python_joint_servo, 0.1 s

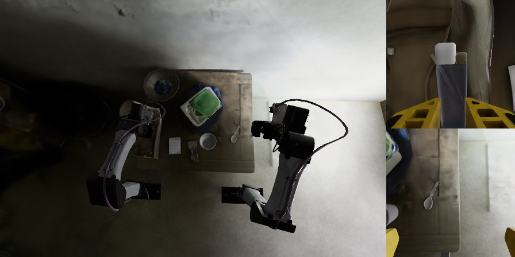R joints -13 78 97 -83 -6 -10, 280 -304 303, 46 0 -89, -1 -100 0, 94. L joints -6 85 64 -57 -1 3, 294 233 113, 20 0 -98, -14 -99 -3, 21. Camera 59 -27 1050, 26 3 -96, 4 -100 -2
right.servo_j([-0.219, 1.357, 1.699, -1.441, -0.096, -0.183])
right.gripper.move(0.094)
left.servo_j([-0.103, 1.487, 1.114, -0.996, -0.016, 0.049])
left.gripper.move(0.021)

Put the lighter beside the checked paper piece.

left.servo_j([-0.223, 1.554, 1.176, -0.975, -0.069, -0.201])
left.gripper.move(0.015)
